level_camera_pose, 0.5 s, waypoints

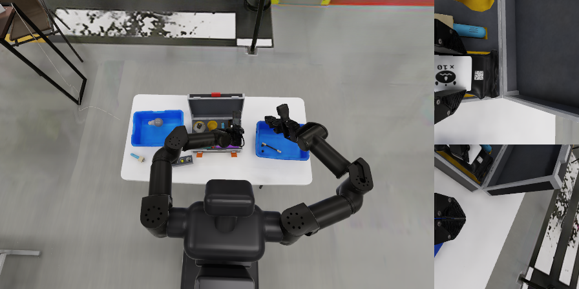R 279 1130 530, -34 71 62, 88 0 48, 0. L 100 1240 514, 3 85 53, 100 0 -4, 48. Camera 1330, 0 95 32, 100 0 0
R570782383466571562588500548000 L525810378503585553600500496048

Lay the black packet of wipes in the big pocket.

R570783383 L526813378503585552600500495034
